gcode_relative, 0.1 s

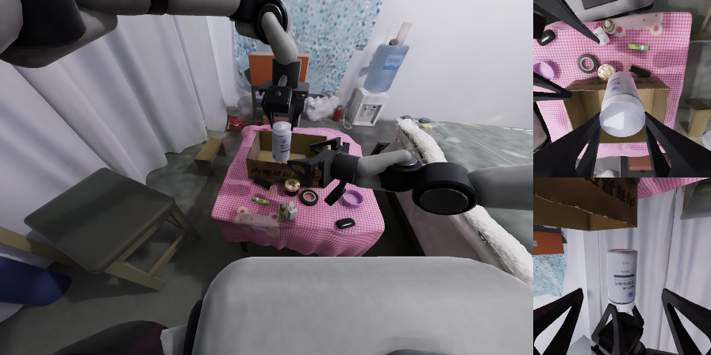R 385 -31 210, 70 67 -26, -69 72 -1, 89. L 444 21 264, -2 0 -100, 21 98 0, 47. Base. Camera 65 59 461, 70 1 -72, 0 -100 -1

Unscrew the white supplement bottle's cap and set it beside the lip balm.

T1 G91 G1 X0.0 Y-0.2 Z-0.4
T2 G91 G1 X-0.1 Y0.3 Z-0.4 A0.0 B0.0 C0.0 S2.3
